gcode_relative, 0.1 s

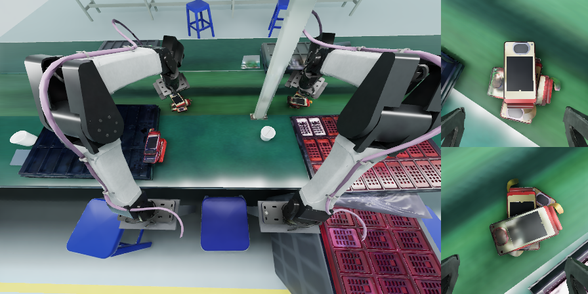R 516 -378 125, 47 -34 -81, -57 -82 1, 90. L 504 219 129, 46 31 -83, 55 -84 -1, 81. Camera 22 -20 558, 41 3 -91, 2 -100 -2

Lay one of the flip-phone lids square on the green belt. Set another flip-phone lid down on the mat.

T1 G91 G1 X1.1 Y-2.4 Z-3.2 A0.1 B0.0 C-2.3 S89.6
T2 G91 G1 X2.0 Y1.0 Z-3.3 A0.0 B0.0 C0.0 S80.8
